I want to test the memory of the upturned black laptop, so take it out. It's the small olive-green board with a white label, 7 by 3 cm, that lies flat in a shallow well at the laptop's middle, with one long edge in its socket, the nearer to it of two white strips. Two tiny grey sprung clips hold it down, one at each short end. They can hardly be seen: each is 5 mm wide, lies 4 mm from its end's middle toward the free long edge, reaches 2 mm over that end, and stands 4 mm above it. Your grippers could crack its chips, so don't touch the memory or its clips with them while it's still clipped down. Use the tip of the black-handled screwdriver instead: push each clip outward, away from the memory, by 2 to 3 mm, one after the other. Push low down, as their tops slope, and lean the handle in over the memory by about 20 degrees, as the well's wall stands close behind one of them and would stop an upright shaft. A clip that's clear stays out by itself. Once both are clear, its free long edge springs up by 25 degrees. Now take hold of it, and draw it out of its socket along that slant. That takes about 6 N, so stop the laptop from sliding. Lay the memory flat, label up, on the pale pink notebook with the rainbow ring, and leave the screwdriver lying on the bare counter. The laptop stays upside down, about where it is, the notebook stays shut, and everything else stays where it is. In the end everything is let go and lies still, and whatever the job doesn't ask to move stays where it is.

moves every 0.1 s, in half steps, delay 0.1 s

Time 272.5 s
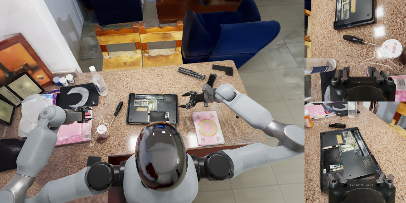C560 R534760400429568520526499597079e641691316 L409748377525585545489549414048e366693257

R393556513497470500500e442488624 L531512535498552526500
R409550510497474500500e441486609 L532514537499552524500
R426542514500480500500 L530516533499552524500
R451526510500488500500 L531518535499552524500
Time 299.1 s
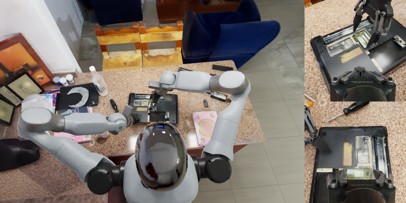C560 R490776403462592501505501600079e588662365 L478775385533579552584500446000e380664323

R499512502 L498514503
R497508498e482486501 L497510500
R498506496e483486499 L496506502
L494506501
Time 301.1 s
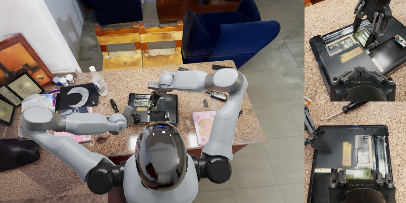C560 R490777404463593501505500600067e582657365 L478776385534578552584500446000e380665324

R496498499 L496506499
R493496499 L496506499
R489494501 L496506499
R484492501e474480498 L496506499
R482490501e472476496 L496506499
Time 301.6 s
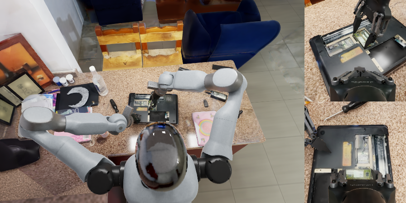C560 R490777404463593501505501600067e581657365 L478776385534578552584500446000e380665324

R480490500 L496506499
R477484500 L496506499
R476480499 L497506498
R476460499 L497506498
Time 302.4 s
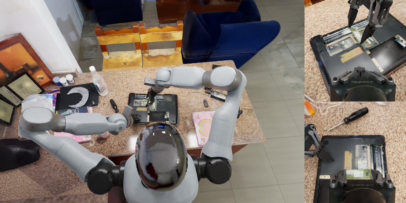C560 R485767404462593501505501600067e577649362 L477775385533579552584500446000e379664321

R502494501 L484448472
L488454476
L492470481
L496486489
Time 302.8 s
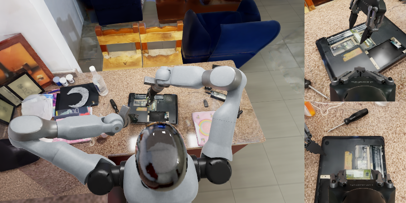C560 R485766404462593501505501600067e576648361 L475767381533579552584500446000e375663313

Re490490497 L499496494
Re490492497
hold
hold
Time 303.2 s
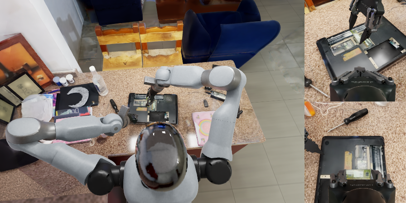C560 R485766404462593501505501600067e576646361 L474766380533579552584500446000e374663311

hold
R510500497
R519500492500500497490
R542500485502498494490
R558500477502498491490
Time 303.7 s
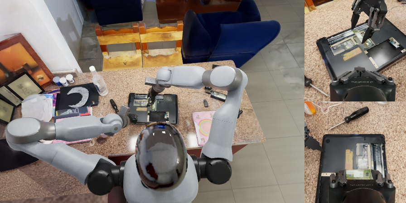C560 R489766402464593501504500600067e578645359 L474766380533579552584500446000e374663311

R580500469500498490490
R592500463500496487490
R600500459500496487490e532458456
R599500458500498487490e527456452
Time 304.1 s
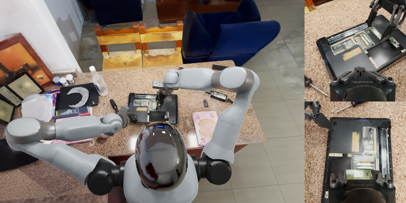C560 R506767395472596501501500600067e585639353 L474766380533579552584500446000e374663311

R602500457501498486490
R599500458501496486490
R599500458500496487490
R599500458499498489490
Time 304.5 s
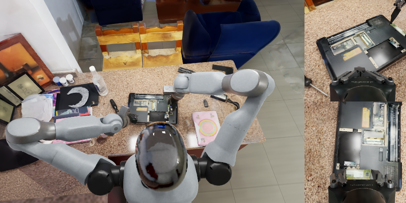C560 R526767387482598501498499600067e591632344 L474766380533579552584500446000e374663311

R599502458499498489490e521468450
R597504456500496487490e514468450
R602506457500496487490
R597508456499498489490
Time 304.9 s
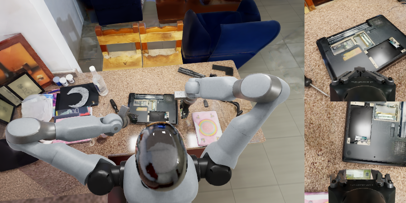C560 R546768379490600500495499600067e597628335 L474766380533579552584500446000e374663311

R597510456499500489490
R596512455500498490490
R594518457500498490490
R593524458499498492490
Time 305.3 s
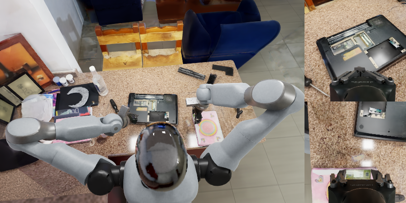C560 R566770371498600500493499600067e602626326 L474766380533579552584500446000e374663311

R581522464499500492490
R570518468499500494490
R544516479500500497490
R528516486500502497490
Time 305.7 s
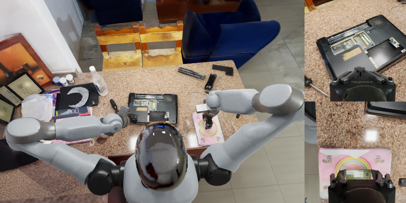C560 R579774366503600500492500600067e606626322 L474766380533579552584500446000e374663311

R514518495
R506520495e514516511
R502520497e514516511
R500518500
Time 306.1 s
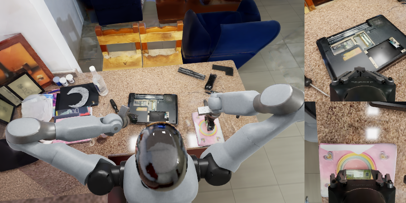C560 R582778364504600500492500600067e608627323 L474766380533579552584500446000e374663311

R502510501
R502504501
hold
hold
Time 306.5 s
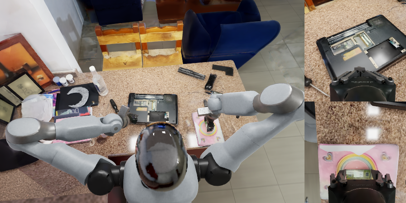C560 R582779364504600500492501600067e608629324 L474766380533579552584500446000e374663311

R502500501500500500518
R502500501500500500518
R502500501500500500516
R502500501500500500506
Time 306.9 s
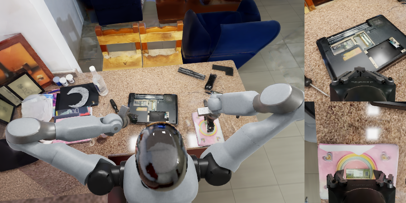C560 R582779364504600500492500600081e608629324 L474766380533579552584500446000e374663311

hold
hold
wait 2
R499490502
R499480502
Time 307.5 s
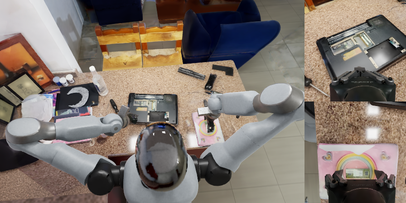C560 R582779364504600499492501600084e608628323 L474766380533579552584500446000e374663311

R498452509
R499432512
R499424517
R502424517
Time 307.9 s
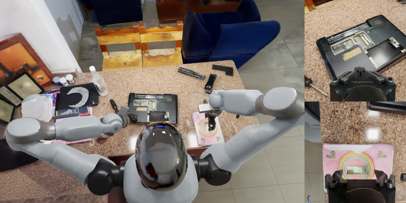C560 R582768365504600499492502600084e607624317 L474766380533579552584500446000e374663311

R502442514e502484456
R500460513e506494469
R498482506
R498492506
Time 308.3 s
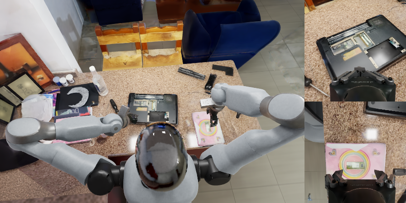C560 R582760366504600499492501600084e606621310 L474766380533579552584500446000e374663311

hold
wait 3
L496496499500500500540
L492492497500500500540
L486482492500500500540
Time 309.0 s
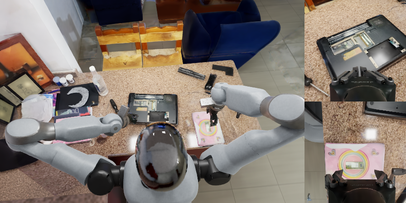C560 R582759367504600500492501600084e606621310 L474765380533579552584500446017e373663309

L481474488500500500540
L474464485500500500540
L469458481500500500529
L475460483501500498514
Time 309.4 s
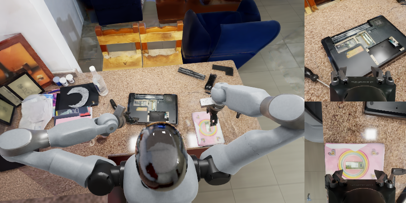C560 R582759367504600500492501600084e606621310 L469760377533579551584500446072e369666299

L480466487e485518441
L485478491e495500461
L489486494
L495494496
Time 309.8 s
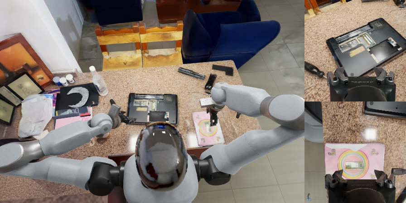C560 R582759367504600500492501600084e606621310 L465754374533579552584500446080e366670288

hold
hold
hold
hold
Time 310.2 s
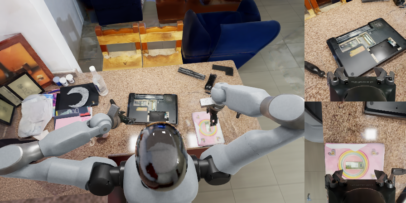C560 R582759367504600500492501600084e606621310 L465753374533579552584500446080e365671287

hold
hold
hold
hold
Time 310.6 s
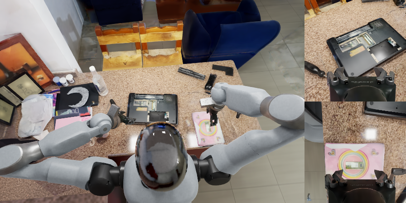C560 R582759367504600500492501600084e606621310 L465753374533579552584500446080e365671287

hold
hold
hold
hold
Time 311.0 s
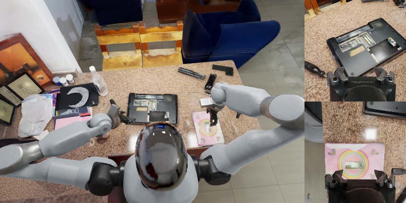C560 R582759367504600500492501600084e606621310 L465753374533579552584500446080e365671287

hold
hold
hold
hold
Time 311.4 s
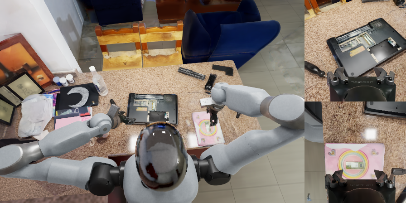C560 R582759367504600500492501600084e606621310 L465753374533579552584500446080e365671287

done
